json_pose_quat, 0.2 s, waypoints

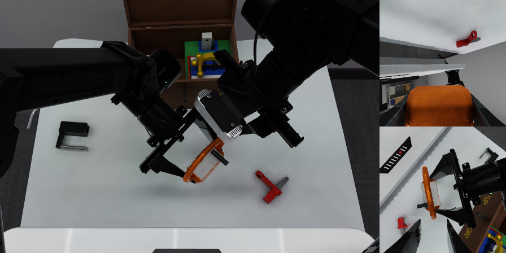R 219 -68 234, -17 47 -86, 82 55 14, 31. L 196 -34 127, -55 -64 -53, 70 -71 13, 72. Camera 5 2 691, 43 -2 -90, -5 -100 0
{"right": {"position": [0.219, -0.068, 0.234], "rotation": [0.189, -0.438, -0.860, -0.179], "gripper": 0.031}, "left": {"position": [0.196, -0.034, 0.127], "rotation": [0.237, 0.821, 0.301, -0.424], "gripper": 0.072}}

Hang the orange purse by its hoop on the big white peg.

{"right": {"position": [0.212, -0.068, 0.230], "rotation": [0.176, -0.376, -0.901, -0.124], "gripper": 0.032}, "left": {"position": [0.196, -0.026, 0.115], "rotation": [0.210, 0.833, 0.310, -0.406], "gripper": 0.061}}
